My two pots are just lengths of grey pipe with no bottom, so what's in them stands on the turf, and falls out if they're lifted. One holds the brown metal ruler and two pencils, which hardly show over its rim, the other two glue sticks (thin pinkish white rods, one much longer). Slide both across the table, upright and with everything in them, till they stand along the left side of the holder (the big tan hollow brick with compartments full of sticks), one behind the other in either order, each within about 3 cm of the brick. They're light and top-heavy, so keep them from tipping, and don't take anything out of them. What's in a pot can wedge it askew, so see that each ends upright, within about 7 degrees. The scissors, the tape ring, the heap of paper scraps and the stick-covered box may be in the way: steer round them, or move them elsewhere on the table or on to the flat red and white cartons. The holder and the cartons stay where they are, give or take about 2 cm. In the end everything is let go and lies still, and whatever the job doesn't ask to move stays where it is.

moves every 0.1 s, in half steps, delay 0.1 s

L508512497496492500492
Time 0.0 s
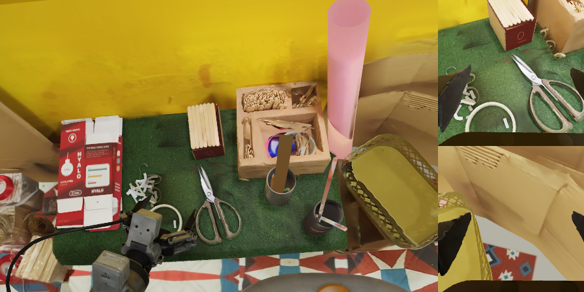C568 R632684320482562576598502522092e659633172 L465681298524559577595501469092e454624150

L519524492490484499492
L535536489486476499481
L541540490484470501485e522524502
L549544486484468499472e521532508
L554544485482470496479
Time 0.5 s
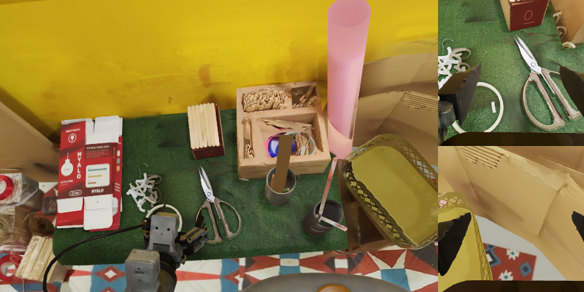C568 R632684320482562576598502522092e659633172 L469690295508568573599500489072e458629150

L551546487482468496486
L547540490486472497500
L537526491490486499500e461524537
L529522495490486499491e473528536
L520522496490484499491
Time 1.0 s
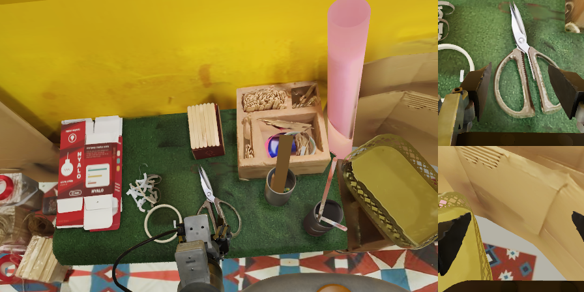C568 R632684320482562576598502522092e659633172 L478699292492577563599499513054e457638157

L527524494492488497493
L519520494494490499500
L512516495494490499500e492520523
L510514497496492500500e480516526
L508510499496494502500
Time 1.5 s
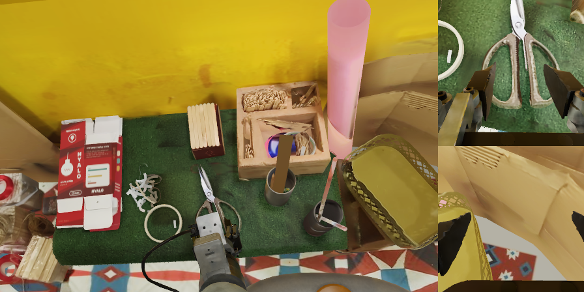C568 R632684320482562576598502522092e659633172 L482704291486581557597500524046e458645163

L510512497496494500500
L510510499496494498500e482512524
L508512497496494500500e465508531
L504506500
L504506498
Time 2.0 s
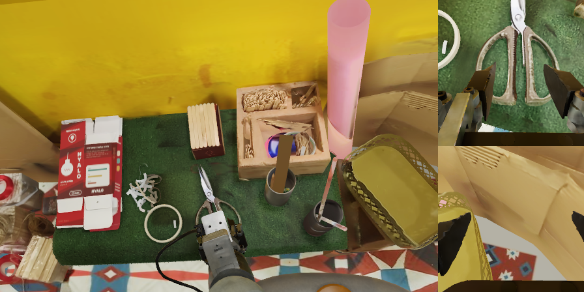C568 R632684320482562576598502522092e659633172 L484706290483583554596500529046e454648169

Le489500509
Le489500507
hold
hold
hold
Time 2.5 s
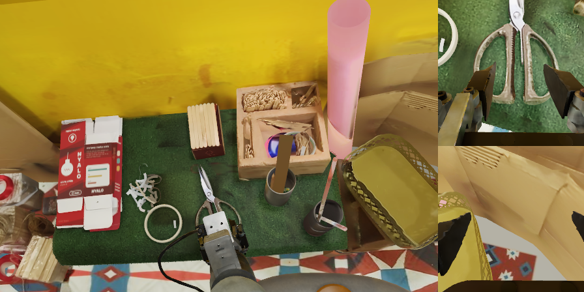C568 R632684320482562576598502522092e659633172 L484707290483583554596501529046e452648171

L499514508
L499526516
L499532514e457500536
L497530508e444490539
L496526502
L500524498
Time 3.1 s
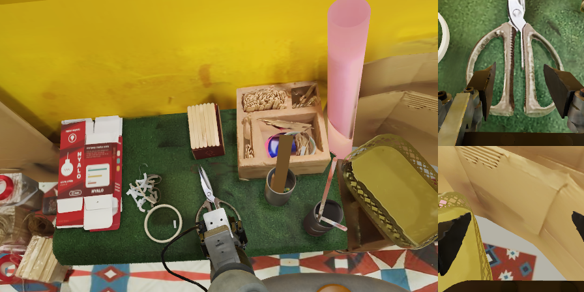C568 R632684320482562576598502522092e659633172 L483713292483583554595501530046e446648176

L502516500500502500460e468490523
L500508500500502500460e459488530
L498502502500502502464
L502502500500500500475
L502484496500500500475
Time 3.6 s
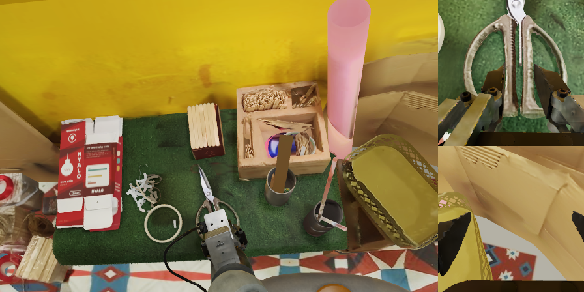C568 R632684320482562576598502522092e659633172 L484715292483582554596501529027e441647180

L503466490500500500475e477486512
L505456490e473484514
L507456495
L506474499
L502490500
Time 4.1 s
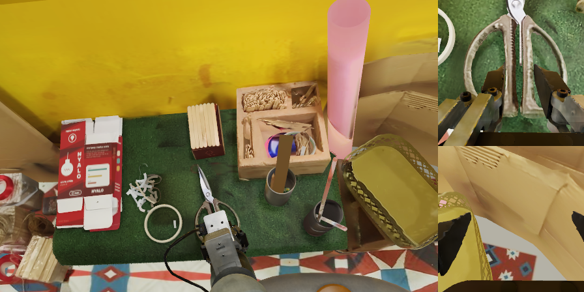C568 R632684320482562576598502522092e659633172 L484708291483582554596501529027e437644181

hold
hold
L474492500500502500490
L450484501500504500490
L429476506500504502490
L427476505500504500490e433406504
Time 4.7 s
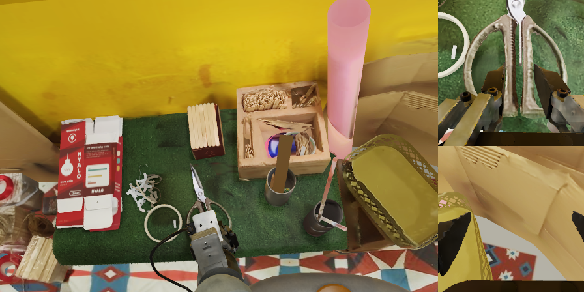C568 R632684320482562576598502522092e659633172 L478706290484583554596501527027e432637180

L425476507502504500490e438400502
L425482509502504502490
L427486509500504502490
L423490509500504502490
L421494513500504502490
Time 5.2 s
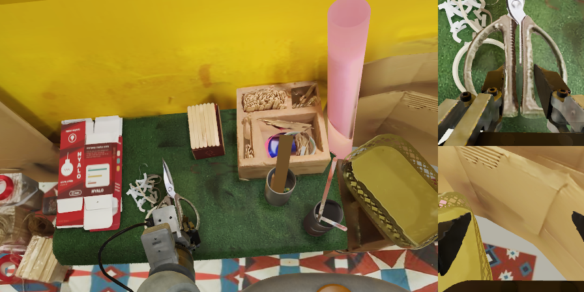C568 R632684320482562576598502522092e659633172 L459701293488583555597500522027e420615179

L420498515500504502490e486444495
L420498517e486448501
L420502519500504502490
L422504519
L418504519500504502490
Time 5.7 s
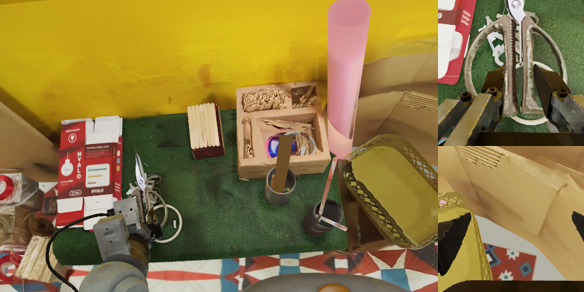C568 R632684320482562576598502522092e659633172 L443701297490583555598500519027e418605177

L420504519e485464515
L418504519500504502490e480460522
L422504521
L418504519500504502490
L420504519
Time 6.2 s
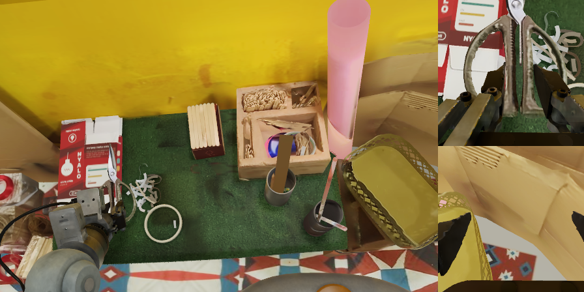C568 R632684320482562576598502522092e659633172 L425702302492583556599500514027e416599180

L418504519500504502490e483474529
L422510519e481472536
L424516517500504504490
L447528509
L465536507
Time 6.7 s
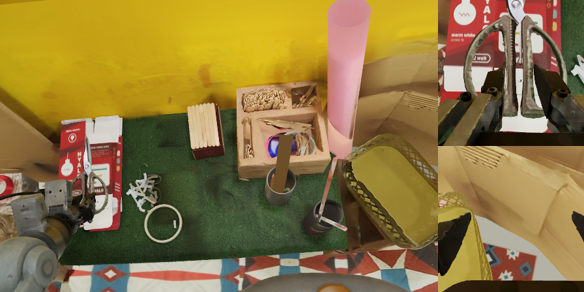C568 R632684320482562576598502522092e659633172 L408704307494582556600501510027e412595186

L484540503
L488536505
L492522501500498498518
L496506502500498500518
L498480502500500500516
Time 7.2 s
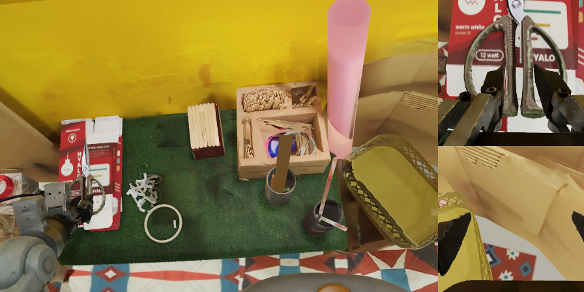C568 R632684320482562576598502522092e659633172 L405712308493583556599501510032e410595192

L502460502500500500507
L500454502
L500458500
L500476498
L500490498e500488500
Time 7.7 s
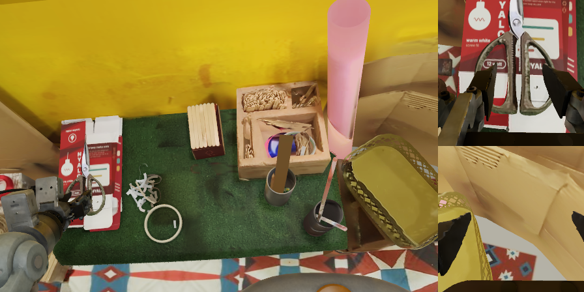C568 R632684320482562576598502522092e659633172 L404703308493583556599501511044e412595188

L500502496e498488504
hold
hold
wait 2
L523492512496500500507
L548486524494500499507
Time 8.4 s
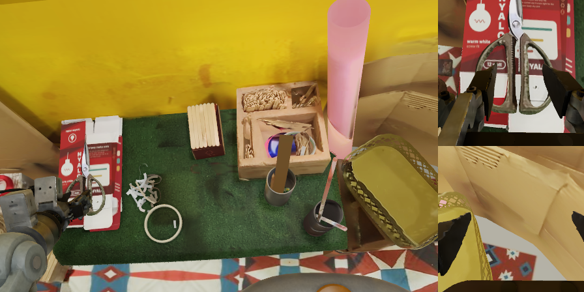C568 R632684320482562576598502522092e659633172 L405703308493583555599501511045e411593189

L571476541494502497515
L571476539494502497512
L569474540494502499508e483486555
L544484526e488482541
L546486522496502500511
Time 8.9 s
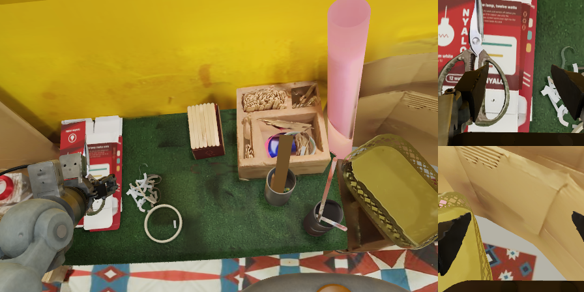C568 R632684320482562576598502522092e659633172 L421697317494586550599500510060e408593199

L550486523492500499511
L571476539494504499508
L544482528
L544486524496500500511
L552486527494498499511
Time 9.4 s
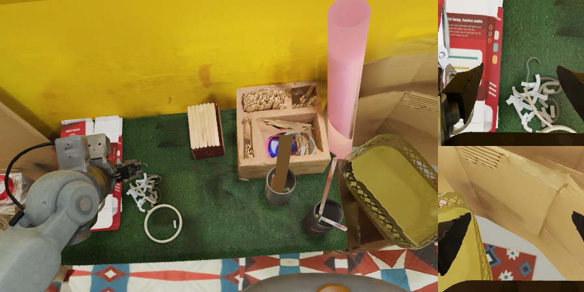C568 R632684320482562576598502522092e659633172 L431695322494589545599501512073e406591211

L571480539494502499508
L544486524
L544488526496502500506
L552494527494500499506
L569490538494502499505
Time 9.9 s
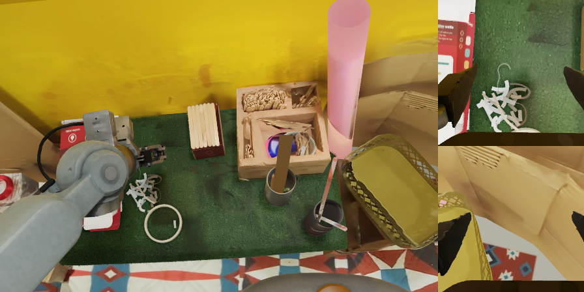C568 R632684320482562576598502522092e659633172 L446693329495592540599501512085e405589226

L540492524
L540494526498500500500
L550502527496498500500
L569502532494502499500
L540502520
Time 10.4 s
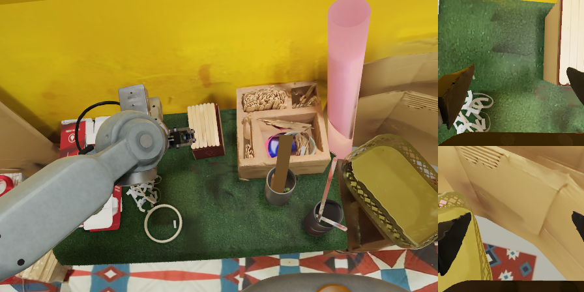C568 R632684320482562576598502522092e659633172 L460692335496593536599500512087e408586244

L538502522496500500500
L542508520494498499500
L550504525
L535504517496500502500
L525504512
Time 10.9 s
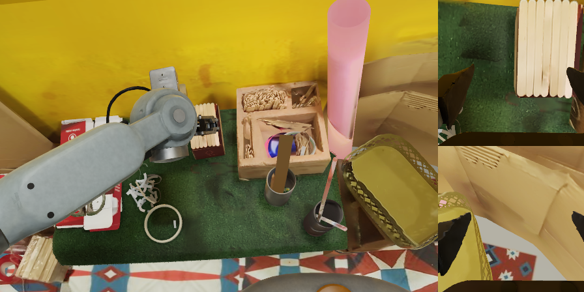C568 R632684320482562576598502522092e659633172 L469693340496595532599500512087e413585257

L521502514
L517504510498498500500
L515502507
L511500507
L510502505
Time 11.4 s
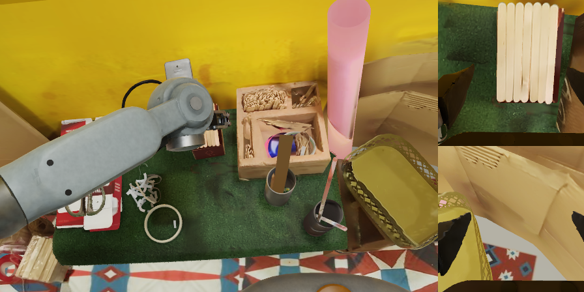C568 R632684320482562576598502522092e659633172 L475694342496595531599501512087e417584264

L512502505498500500500
L512500505
L511500507
L506502503
hold
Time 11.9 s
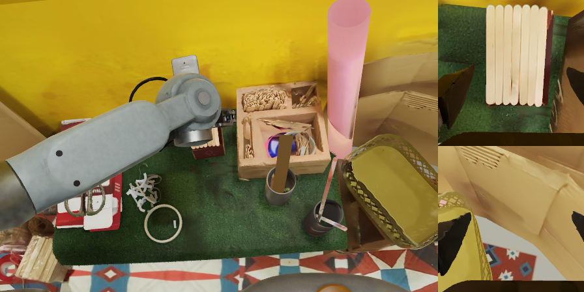C568 R632684320482562576598502522092e659633172 L477694343496595530599501512087e418584267

hold
hold
L497514508
L497530516
L499536514
L497536508
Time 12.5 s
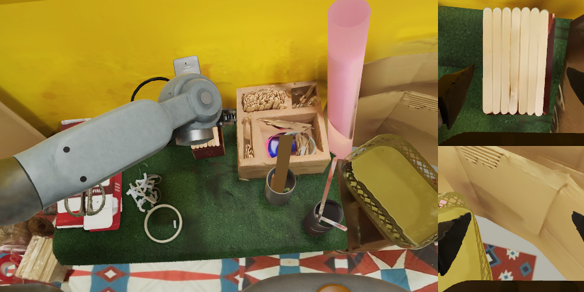C568 R632684320482562576598502522092e659633172 L477699345496595530599501512087e419586269

L498532502
L498532500
L500520498
L500508500498502500494
L502502502500502500494
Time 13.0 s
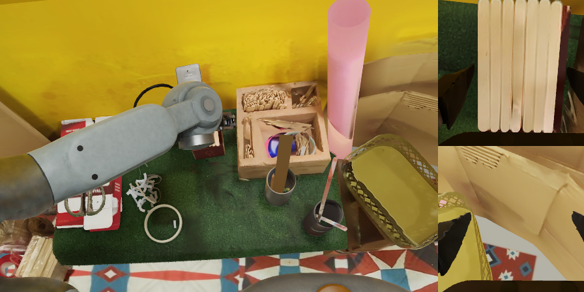C568 R632684320482562576598502522092e659633172 L477704345496596529599501512086e421587270

L500490500500500500488
L498478496500500500488
L496470496500500500488
L496468498500500500488
L498480500500502498488
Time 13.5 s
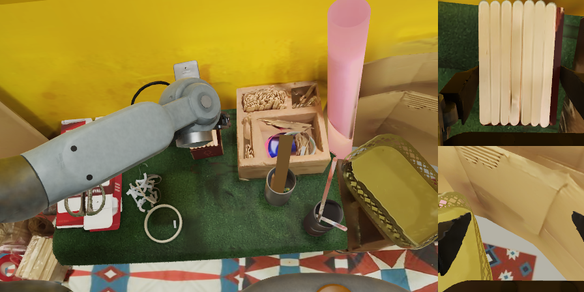C568 R632684320482562576598502522092e659633172 L476700345495596529599501512072e420586269

L500490502502502498494
L500498500500500500494
L502498500500500500494
L502498502500500500504
hold
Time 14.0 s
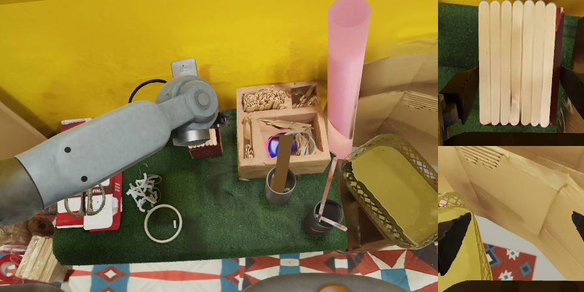C568 R632684320482562576598502522092e659633172 L476699345496596529599501512072e419586268

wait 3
L476498500
L448496499500502500500
L424498497500502500500
L422498497
L438498498500502500500
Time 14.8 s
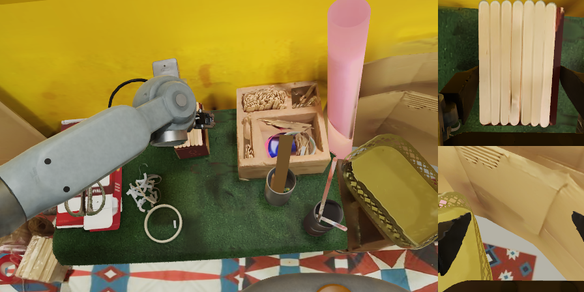C568 R632684320482562576598502522092e659633172 L466699344497596529599500510072e415585262

L438498498
L432498498500504500500
L436500498e487486469
L436498498e490484473
L432496498502502500500
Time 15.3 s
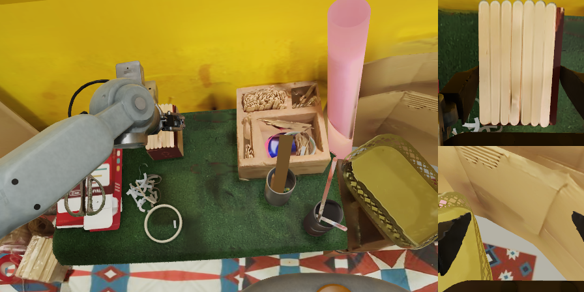C568 R632684320482562576598502522092e659633172 L451698344497596529600500507072e411585253

L434498496
L446506495500500500500
L454508498
L462520497e502488502
L478530496e507486517
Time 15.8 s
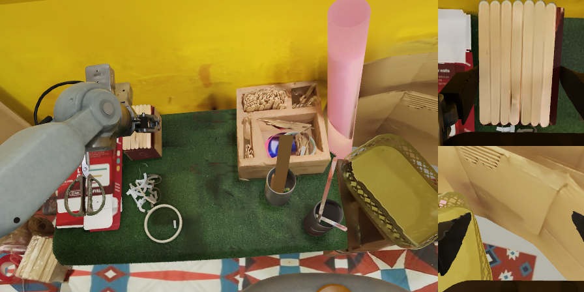C568 R632684320482562576598502522092e659633172 L438699344498595530600500506072e409584247

L492518499498502502517
L496506500498502502517
L500500500500502500514
L500500498500500500505
hold
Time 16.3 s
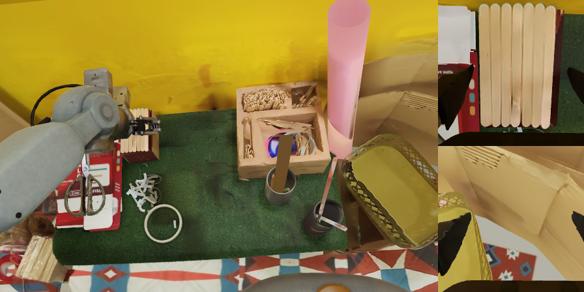C568 R632684320482562576598502522092e659633172 L436702344497595530600501506088e410582249

hold
hold
hold
L500486496
L498470496
L500462498
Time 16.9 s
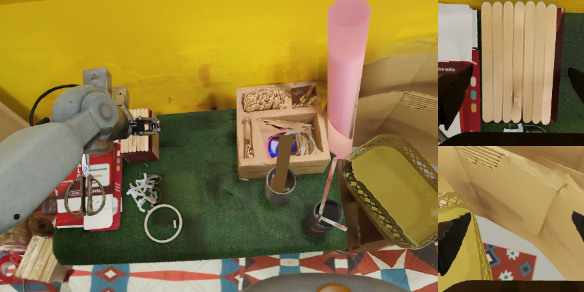C568 R632684320482562576598502522092e659633172 L436700343497596529600501506089e410582248

L502462498
L504478498
L504492500e502488500
Le502488504
hold
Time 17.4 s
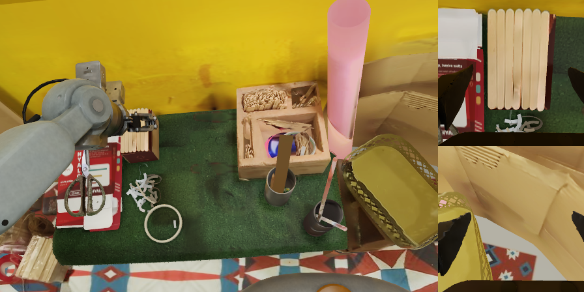C568 R632684320482562576598502522092e659633172 L436695343497596529600501506089e409581245

hold
hold
hold
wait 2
L523500486506506497495
L545498472512510495495
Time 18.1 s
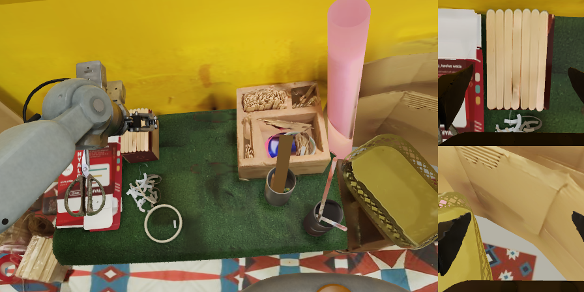C568 R632684320482562576598502522092e659633172 L437694343498595532600501504088e408582242

L560502455514514495500
L568500456516516495500
L570500454517514493500
L568500454517514493500
L569502452516514495500
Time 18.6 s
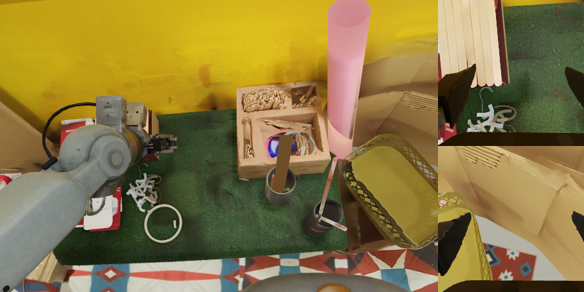C568 R632684320482562576598502522092e659633172 L450694334505590544600497494084e406586230

L569504450516514495500
L569506452515516493494
L567508452515516493494
L565510452516514495495
L565514450514514495500
